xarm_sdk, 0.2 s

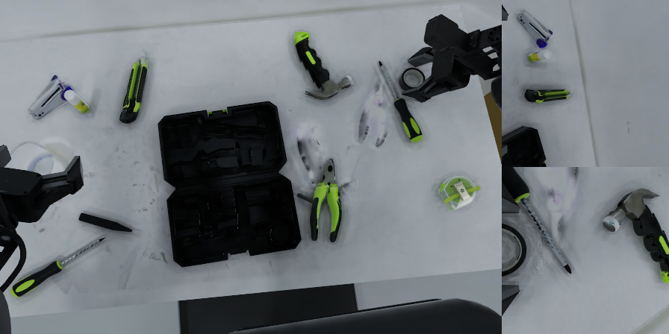R 507 -342 17, 18 47 -86, 94 -34 1, 72. L 356 337 222, 78 -19 -60, -24 -97 0, 107. Camera 157 40 835, 23 -2 -97, -10 -99 0
right.set_servo_cartesian([507.5, -342.2, 17.1, 179.6, -30.3, 70.1])
right.set_gripper_position(572)
left.set_servo_cartesian([355.7, 337.3, 221.8, -179.8, -53.1, -14.2])
left.set_gripper_position(850)

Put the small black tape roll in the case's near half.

right.set_servo_cartesian([507.5, -342.2, 17.1, 179.5, -30.3, 70.3])
right.set_gripper_position(534)
